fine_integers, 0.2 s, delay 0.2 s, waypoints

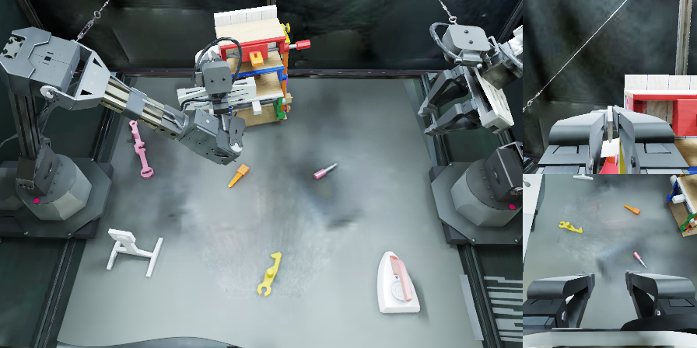R -5 -257 315, -1 60 -80, 100 0 -1, 31. L 207 125 259, 96 21 19, 22 -98 1, 4. Camera -428 0 810, 54 2 -84, 2 -100 -1
-523,-25699,31488,-18469,-18463,-6042,3148,20653,12457,25889,-18835,-2183,-22971,371

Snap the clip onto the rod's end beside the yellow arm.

-546,-25670,31435,-18459,-18486,-6037,3166,20816,12512,25602,-18840,-2187,-22915,0
